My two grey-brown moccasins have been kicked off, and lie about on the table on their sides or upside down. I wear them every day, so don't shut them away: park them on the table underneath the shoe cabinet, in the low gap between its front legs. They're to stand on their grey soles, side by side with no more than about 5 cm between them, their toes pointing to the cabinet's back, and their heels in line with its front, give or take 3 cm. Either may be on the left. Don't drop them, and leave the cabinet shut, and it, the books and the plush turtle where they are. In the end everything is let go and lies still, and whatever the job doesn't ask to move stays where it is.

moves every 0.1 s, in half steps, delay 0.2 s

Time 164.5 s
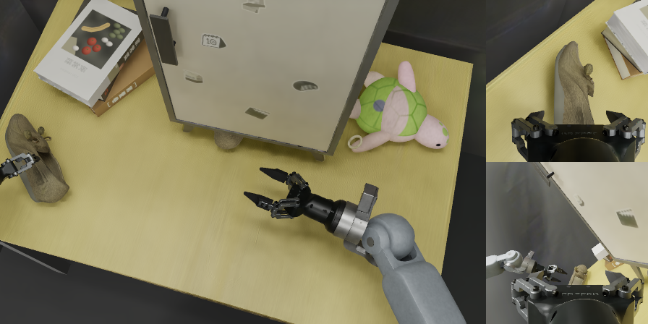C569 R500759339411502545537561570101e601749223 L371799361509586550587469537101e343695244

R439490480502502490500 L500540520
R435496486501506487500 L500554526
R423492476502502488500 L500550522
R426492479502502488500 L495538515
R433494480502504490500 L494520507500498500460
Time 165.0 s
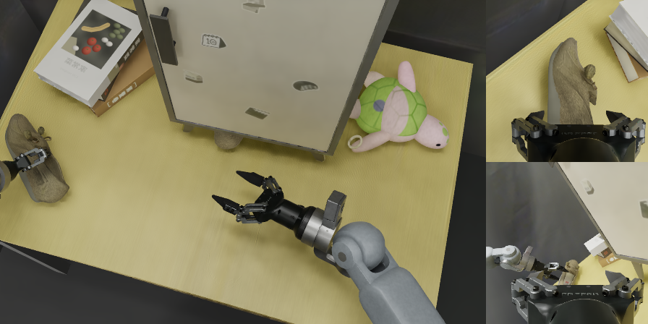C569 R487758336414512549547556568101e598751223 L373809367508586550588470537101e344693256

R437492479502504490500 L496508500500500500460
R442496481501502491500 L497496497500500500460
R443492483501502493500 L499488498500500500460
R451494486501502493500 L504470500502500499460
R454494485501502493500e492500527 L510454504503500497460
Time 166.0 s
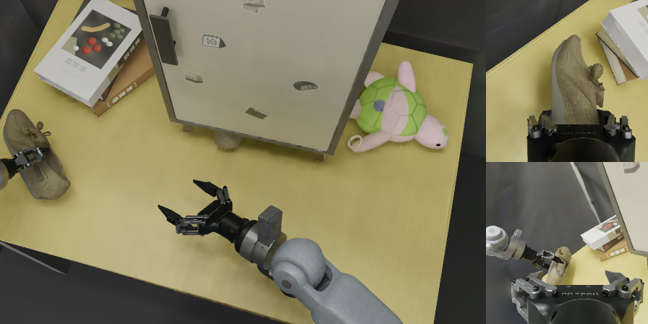C569 R463758331421525556561545565101e590757232 L377801367513584553585464537071e343694249

R472494490e499492529 L558450488514500481490
R477494492503500497500 L563450491514502481490
R480496493 L564450488515502479490
R479494491501500497500 L563450489515500479490e504522448
R482496494e501492523 L562450487516500480490
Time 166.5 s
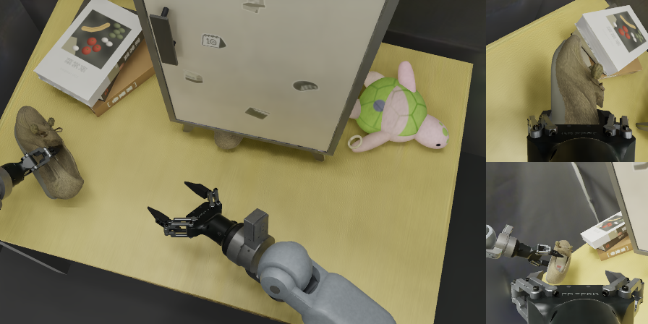C569 R458758331423527558564543564101e588757237 L390790363526575561578447532071e343697238

R480494493501500497500e503488527 L566448487515502479490
R482496494 L564452486515502479490
R482496493501500497500 L560450488515500479490
R482496494 L563452484515500479490
R482494493501500497500e497494523 L562452487515500479490
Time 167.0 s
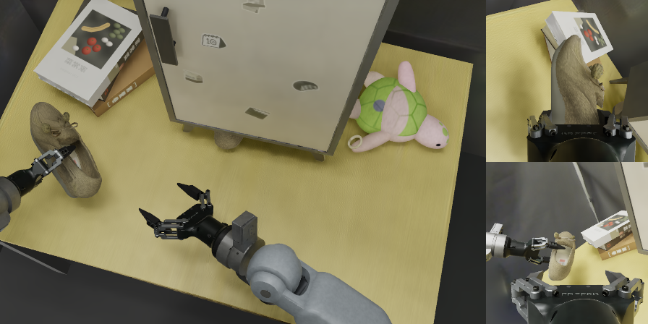C569 R455759330425529559566541563101e587756241 L404779360538561570567430525071e344701228

R482496493e498490527 L563452484515500479490
R482494493501500497500 L561450485515500479490
R482496494 L557454485514502481490
R486494493 L537470491508502488490
R490496496501500497500e503490516 L530476494507500491490
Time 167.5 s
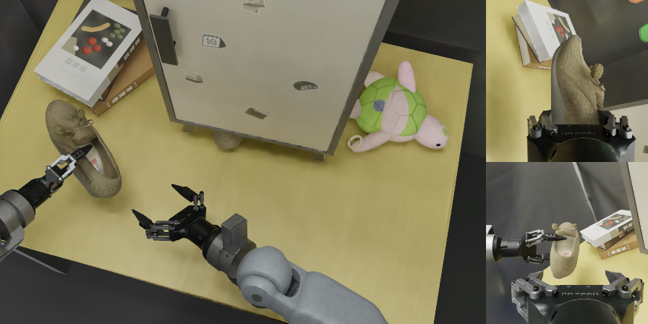C569 R452759330426531560568539562101e586756244 L418767357547544576553417515071e346704220

R492498497e504488520 L530472494509500490490
R489494494 L531474491508500488490e507518486
R491496495 L524478494507500491490e508518488
R492494497 L520482496506500493490
R492496497 L516482497504500494490
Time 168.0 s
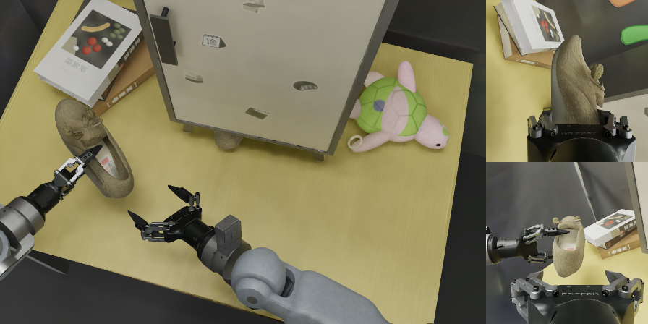C569 R450759329427532561568538562101e586755247 L424763355550536578546412511071e347707218

R492496497e503490516 L514486498505500496490
R492498497502500499500e503488518 L513486499505500496490
R495498498 L514488496
R492498497 L513486499502500495490
R492496497499500498500 L513486499504500494490
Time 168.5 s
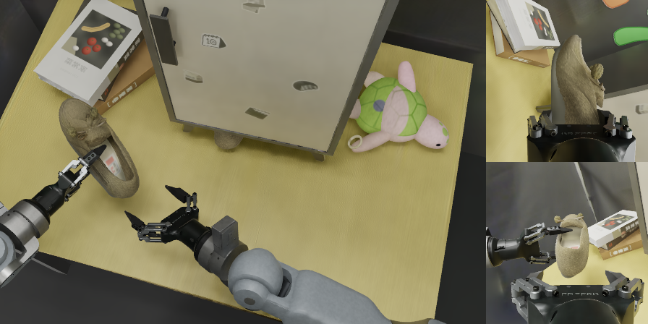C569 R449759329427532561569538562101e585754249 L427761354551533579544411509071e348708217

R495496498 L508488499
R494494496 L506492500
R497496497 L504494500
R497496497 L503494501
R497496497 L503494501
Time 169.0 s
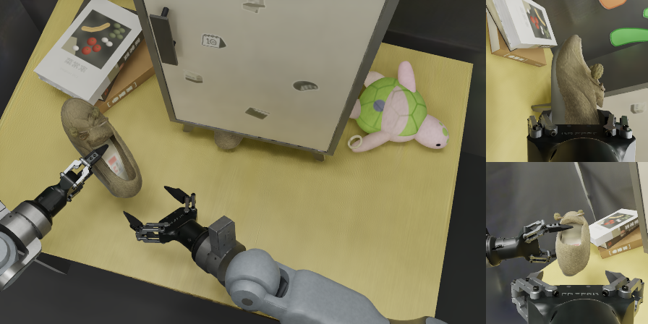C569 R448759329428533561569537562101e585754250 L428760354552531580542409508071e348708216

R497496497 L503494501
L503494501
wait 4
R491506515
R484510529503500497500
R476516536
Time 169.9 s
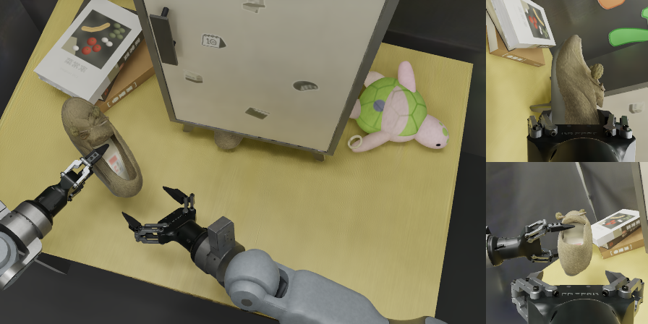C569 R447758329427532561569537562101e583754251 L428759354552530580541409508071e348709216

R473518529
R475518524
R481516521
R485512517
R488510514e493492518
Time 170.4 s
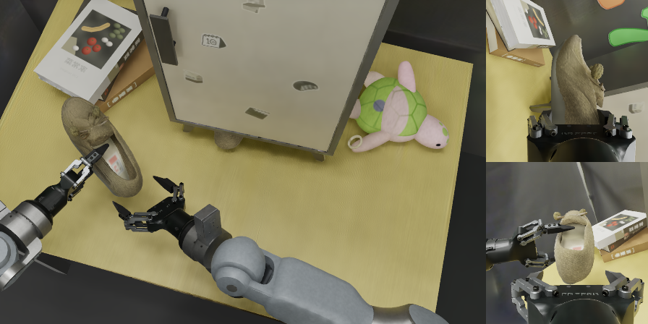C569 R441761336428533561569535563101e578755256 L428759354552530580541409508071e348709216

R489508511e497490519
R491508510
R492508508
R492508508
R492508508
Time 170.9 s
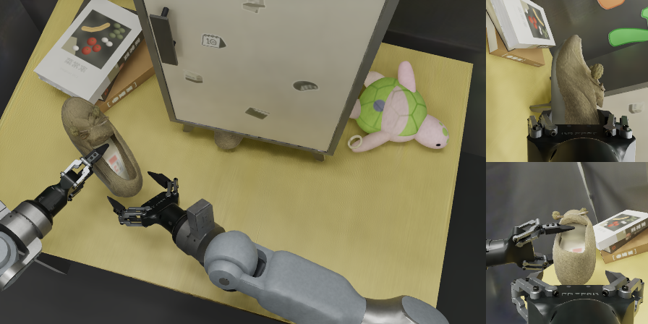C569 R439762338428533561569535563101e576754259 L428759354552530580541409508071e348709216

R492506508
R496504506500500500460
R499504503500500500460
R501504502500500500460
R501504502500500500460
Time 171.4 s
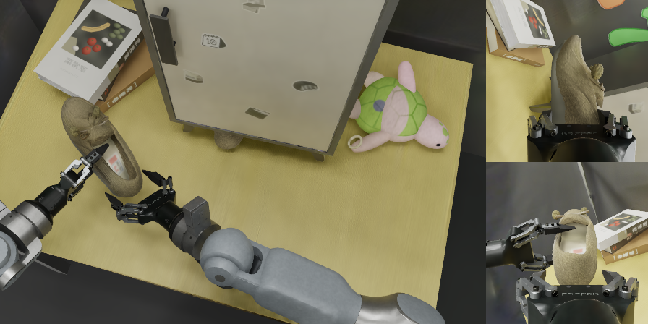C569 R437763339428533561569535563083e574754260 L428759354552530580541409508071e348709216

R501504502500500500460
R503504501500500500460
R502502499500500500460
hold
hold
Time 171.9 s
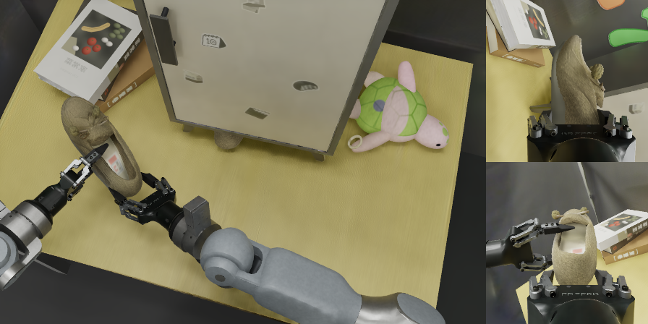C569 R437763339428533561569536563067e574754260 L428759354552530580541409508071e348709216

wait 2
L502500499500502500532
L500500500500502500532
L500500500500500500527
R498496501 L497506499498498501509
R498494501 L497506499
